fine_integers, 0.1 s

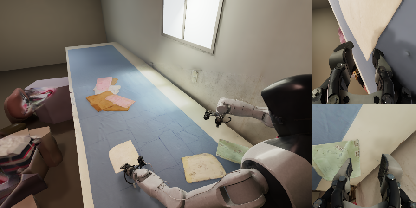R 572 -246 168, 17 -20 -96, 62 -74 26, 50. L 597 581 23, 83 34 -45, -42 -17 -89, 33. Camera -166 680 1077, 76 -35 -55, -42 -91 0
57176,-24601,16783,27137,9923,1363,5049,59739,58078,2266,-17560,11884,-7254,3252

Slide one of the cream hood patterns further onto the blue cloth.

57170,-24594,16777,27125,9915,1361,5012,60400,58174,2365,-17630,11726,-7164,3353
